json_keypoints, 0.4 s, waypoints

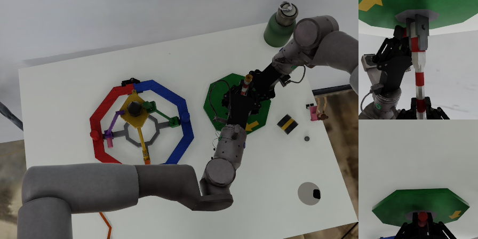R 481 -232 26, -15 49 -86, -97 -26 2, 15. L 468 -197 147, 84 -47 -27, 48 87 0, 14. Camera 156 33 960, 31 -6 -95, -21 -98 0
{"right": {"points": [498.7, -290.5, 129.0, 497.9, -227.1, 25.7, 464.3, -236.2, 26.2]}, "left": {"points": [367.2, -141.3, 178.4, 476.7, -182.4, 146.6, 460.2, -212.1, 146.5]}}

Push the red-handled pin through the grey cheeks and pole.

{"right": {"points": [499.1, -286.8, 130.9, 490.9, -225.4, 27.6, 471.7, -230.9, 27.8]}, "left": {"points": [366.7, -140.6, 179.0, 472.7, -188.1, 147.6, 463.0, -205.6, 147.5]}}
